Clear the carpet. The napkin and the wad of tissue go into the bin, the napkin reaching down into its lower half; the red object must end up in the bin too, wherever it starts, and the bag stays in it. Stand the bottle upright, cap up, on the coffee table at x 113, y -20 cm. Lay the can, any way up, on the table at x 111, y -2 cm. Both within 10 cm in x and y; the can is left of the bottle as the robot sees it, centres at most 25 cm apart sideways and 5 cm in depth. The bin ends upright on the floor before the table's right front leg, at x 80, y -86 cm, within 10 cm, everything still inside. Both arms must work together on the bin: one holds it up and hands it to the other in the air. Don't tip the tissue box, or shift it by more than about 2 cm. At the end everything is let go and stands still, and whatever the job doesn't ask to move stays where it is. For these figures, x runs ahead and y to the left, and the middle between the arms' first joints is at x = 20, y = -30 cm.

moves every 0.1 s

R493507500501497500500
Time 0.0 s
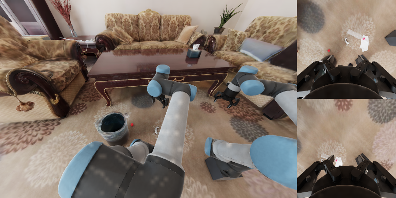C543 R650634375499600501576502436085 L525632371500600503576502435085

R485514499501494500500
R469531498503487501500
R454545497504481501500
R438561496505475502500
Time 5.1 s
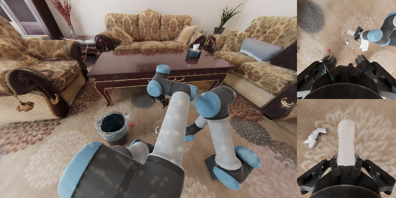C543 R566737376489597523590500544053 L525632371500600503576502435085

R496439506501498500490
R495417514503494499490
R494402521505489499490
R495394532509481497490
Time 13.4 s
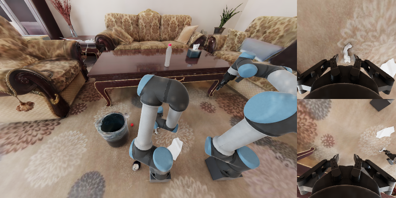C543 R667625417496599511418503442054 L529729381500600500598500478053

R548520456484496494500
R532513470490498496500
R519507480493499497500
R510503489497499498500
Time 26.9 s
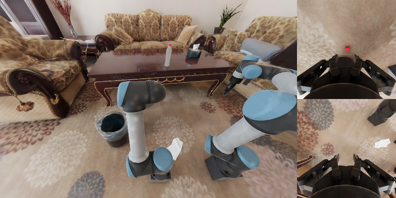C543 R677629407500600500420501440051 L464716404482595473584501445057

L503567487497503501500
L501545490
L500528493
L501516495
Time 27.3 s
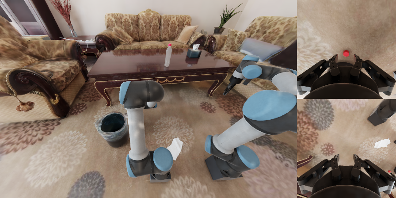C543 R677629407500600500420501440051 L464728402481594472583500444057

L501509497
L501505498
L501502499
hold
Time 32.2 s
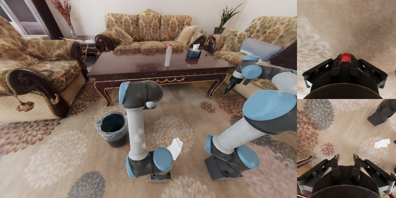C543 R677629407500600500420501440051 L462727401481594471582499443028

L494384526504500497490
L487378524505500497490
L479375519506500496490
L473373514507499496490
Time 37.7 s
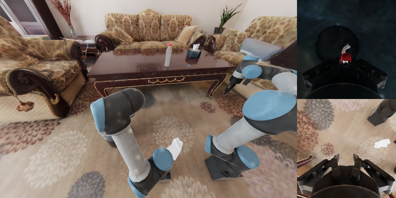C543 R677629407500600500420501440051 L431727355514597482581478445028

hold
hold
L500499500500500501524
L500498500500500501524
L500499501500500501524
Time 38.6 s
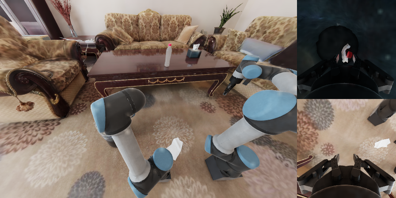C543 R677629407500600500420501440051 L431726355514598483581479445051

L497439505504500503500
L496418506506500505500
L495401507507500506500
L494390508508500506500
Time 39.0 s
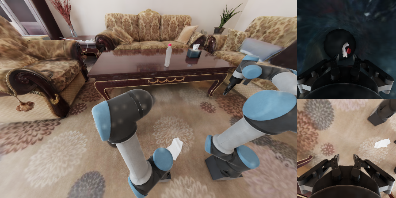C543 R677629407500600500420501440051 L430708356510599487582484444051

L494383508509500507500
L497381507508500507500
L500380504508499507500
L514389495503497506500
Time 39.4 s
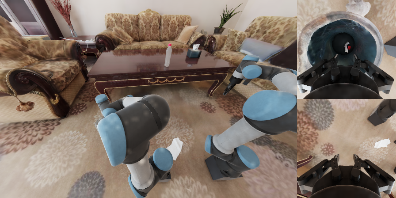C543 R677629407500600500420501440051 L429680358504600493582493444051

L527398486499495506500
L549418471492491505507
L567435459486488505507
L582457448481485505512
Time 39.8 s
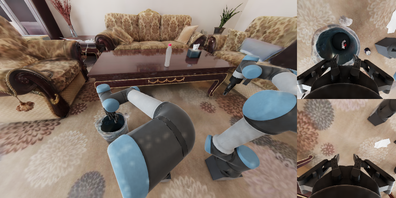C543 R677629407500600500420501440051 L440659353501599489586494450054

L591474440477484506512
L593499436473482507512
L592518433471481508511
L580544436470482509512
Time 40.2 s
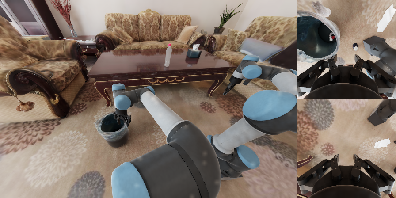C543 R677629407500600500420501440051 L462657339499595468593489465065

L570564440471482510511
L553583448473484510511
L539596455475485510509
L528605460477487510508
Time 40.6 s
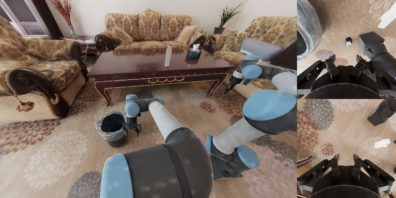C543 R677629407500600500420501440051 L476672327499586449597489479074

L520610464478488510507
L516612463480490510507
L513613461481490509506
L510605459484492508506
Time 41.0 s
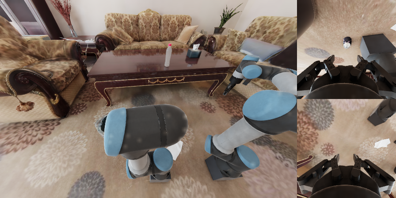C543 R677629407500600500420501440051 L481702318498574433600495491082

L508596456486493507500
L505575459490496505500
L503557463493497503500
L502536473496499502500
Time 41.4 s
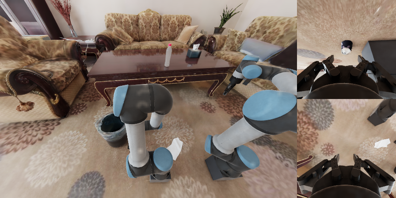C543 R677629407500600500420501440051 L482722309497568427600499496085

L501521482
L501511490
L500506495
L500503497
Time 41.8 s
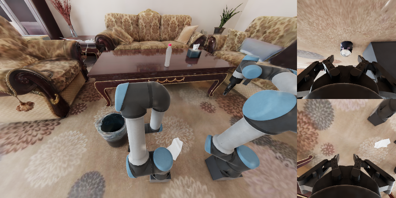C543 R677629407500600500420501440051 L483726306497567426600500496085

L500501499
hold
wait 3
L500505495
L499510489500502500500
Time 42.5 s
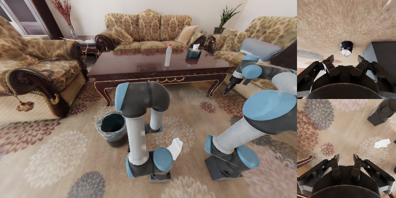C543 R677629407500600500420501440051 L483726305497567425600500496085

L498520479
L498527470
L498531465
L498533463
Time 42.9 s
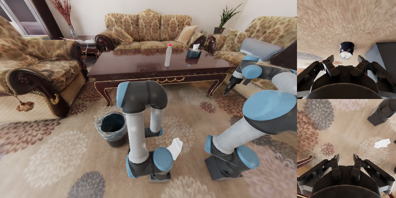C543 R677629407500600500420501440051 L482732299496567426600500495085

L498528467
L498523472
L499515480
L499509487
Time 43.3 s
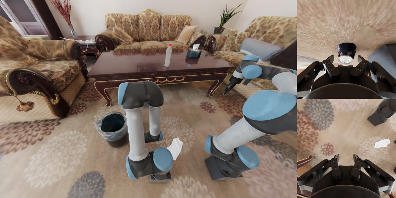C543 R677629407500600500420501440051 L482737293496567426600500494085

L499505492
L500503496
L500502497500500499460
L500501498500500499460
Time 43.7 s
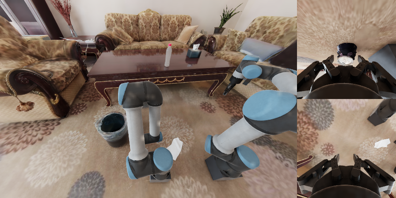C543 R677629407500600500420501440051 L482739291496567426600500494085

L500501499500500499460
hold
L500500500500500500460
L500498501500500500460
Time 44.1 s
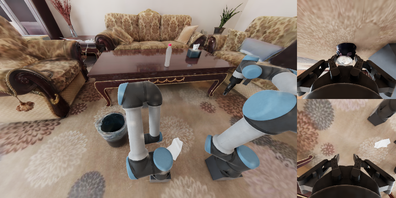C543 R677629407500600500420501440051 L482739291496567426600499494062

L500496502500500500460
L500496502501500500460
L500497502
L500497502
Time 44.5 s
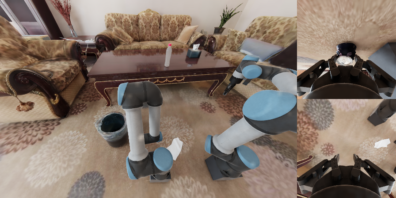C543 R677629407500600500420501440051 L482738291496567426600499494062

L500498501
hold
hold
hold
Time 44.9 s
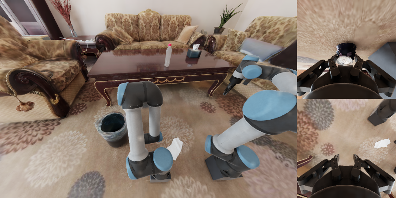C543 R677629407500600500420501440051 L482738291496567426600499494062

hold
L497491504
L494482506
L490461514
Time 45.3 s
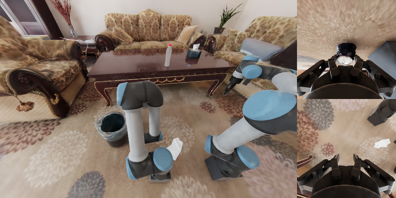C543 R677629407500600500420501440051 L481736292496567426600499494062

L486443521501502499490
L489424533503506495490
L493410542506510490490
L503402551510515485490
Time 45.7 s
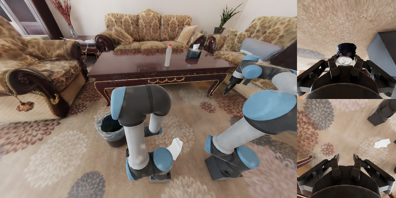C543 R677629407500600500420501440051 L479720299496569428599496490062

L512399557514520480490
L520398561516525477490
L525398563518528476490
L528398565518530476490
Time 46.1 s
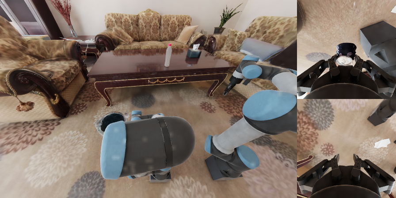C543 R677629407500600500420501440051 L481699312496577436595483474062

L529399566519531477490
L529400569519533478490
L529401571519534479490
L528404575520536480490
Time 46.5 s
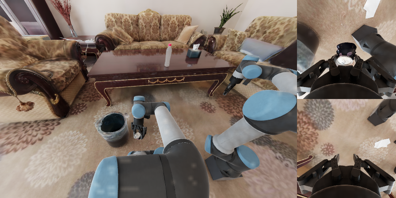C543 R677629407500600500420501440051 L489672330497588452578472444062

L528406577520537482490
L527409581521539483490
L527411585521540485490
L526415589521541486490
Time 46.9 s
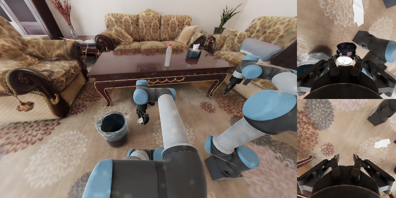C543 R677629407500600500420501440051 L495650349498595469551474418062

L526418592522541488490
L525422597522542490490
L524426600522543492490
L523430604523544494490
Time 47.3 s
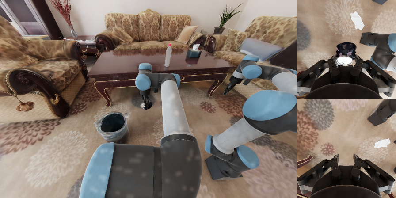C543 R677629407500600500420501440051 L500631372499599487518488402062

L522434607523544496490
L521439610523544499490
L520442613523544500490
L518447616523544503490
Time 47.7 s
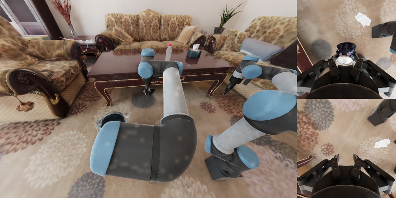C543 R677629407500600500420501440051 L504618394500600504486504401062

L517451618523543505490
L515457620524543507490
L515461622524542509490
L513467623524541511490
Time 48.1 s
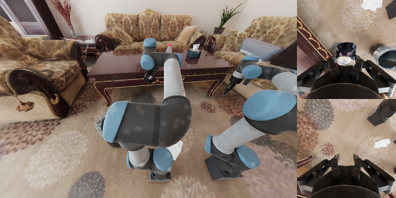C543 R677629407500600500420501440051 L508605425501597526447523418062

L512470624523540513490
L511475625523539515490
L510479626523538516490
L509484627523537518490
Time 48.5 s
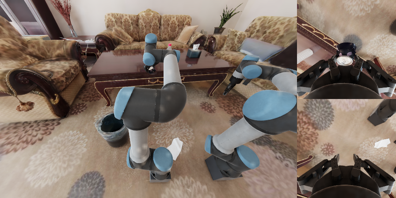C543 R677629407500600500420501440051 L510599451502591541424528441062

L507488628523535519490
L506491628523534520490
L505493628523533521490
L505496626522531523490
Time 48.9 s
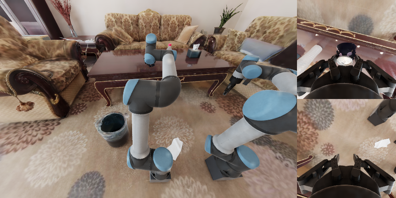C543 R677629407500600500420501440051 L512595485503581559405522476062

L505499623522529523490
L504514607519524521490
L503527591516520519490
L502540565512514514490
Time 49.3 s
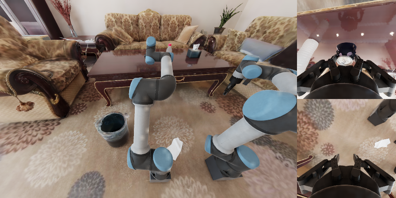C543 R677629407500600500420501440051 L512596511504571571400506499062

L501549543508509509490
L500545526504505505490
L500540514502502503490
L500530508
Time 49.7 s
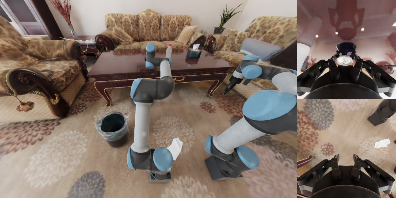C543 R677629407500600500420501440051 L513605518504567574400500505062

L500521505
L500515504
L500511503
L500509503
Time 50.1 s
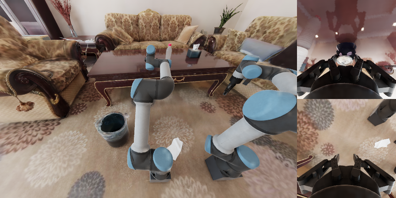C543 R677629407500600500420501440051 L512608519504567574400500505062

L500508503
L500507503
L500505502
L501503501
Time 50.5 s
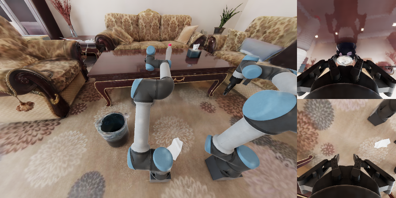C543 R677629407500600500420501440051 L512609519504567574400500505062

hold
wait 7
L499498499
L499498499
L499497499500500500524
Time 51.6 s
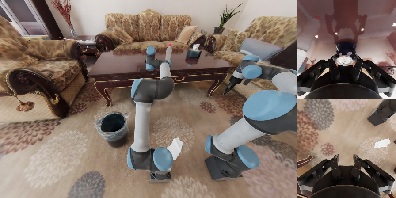C543 R677629407500600500420501440051 L513610519503567574400500505062

L499497500500500500524
L500497500500500500524
L500497500500500500524
L499491493501500500522
